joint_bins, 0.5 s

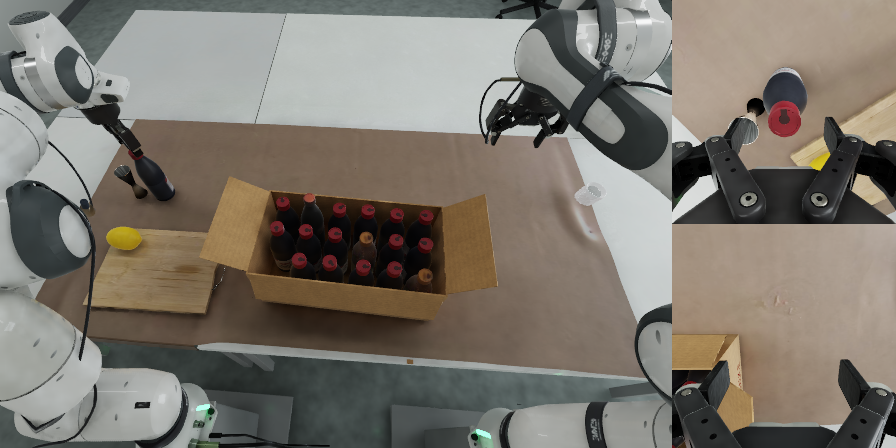R joints 3 -2 3 -95 -1 94 9, 550 -347 332, 0 -1 -100, -4 -100 1, 88. L joints 1 12 16 -95 -5 109 57, 601 607 211, 2 0 -100, -59 -81 -1, 74. Camera -7 -3 871, 52 5 -85, 7 -100 -1

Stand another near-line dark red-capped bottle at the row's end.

128 128 128 128 128 128 128 255 117 103 125 116 136 116 114 255
